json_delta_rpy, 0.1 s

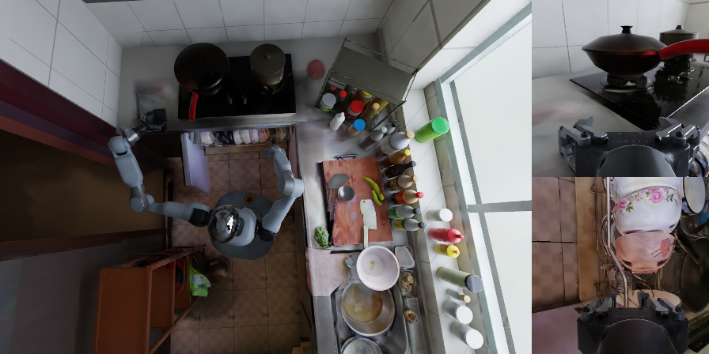R 626 -119 -255, 56 15 -82, 79 20 58, 33. L 545 569 71, 84 -47 -29, -48 -88 2, 102. Camera 62 -198 1366, 18 5 -98, 20 -98 -1

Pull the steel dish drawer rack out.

{"right": {"position": {"x": 0.3, "y": 0.4, "z": -2.1}, "rotation": {"roll": 0.3, "pitch": 0.2, "yaw": -0.2}}}
